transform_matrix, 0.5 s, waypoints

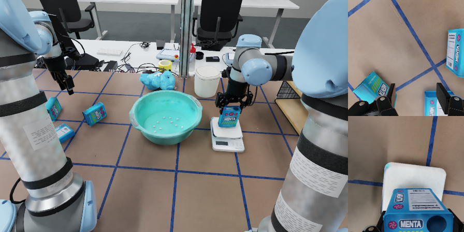R 546 -222 119, 0 0 -100, 14 -99 0, 81. L 597 522 153, -1 0 -100, -54 -84 0, 61. Camera -111 -18 674, 74 5 -67, 7 -100 1
right matrix: 0.990 0.144 -0.002 0.546 0.144 -0.990 -0.001 -0.222 -0.002 0.001 -1.000 0.119; gripper: 0.081
left matrix: 0.842 -0.540 -0.006 0.597 -0.540 -0.842 0.002 0.522 -0.006 0.002 -1.000 0.153; gripper: 0.061

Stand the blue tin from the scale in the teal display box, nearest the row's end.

right matrix: 0.990 0.139 -0.002 0.588 0.139 -0.990 0.002 -0.327 -0.001 -0.002 -1.000 0.280; gripper: 0.041
left matrix: 0.842 -0.540 -0.003 0.561 -0.540 -0.842 0.002 0.418 -0.003 0.000 -1.000 0.131; gripper: 0.062
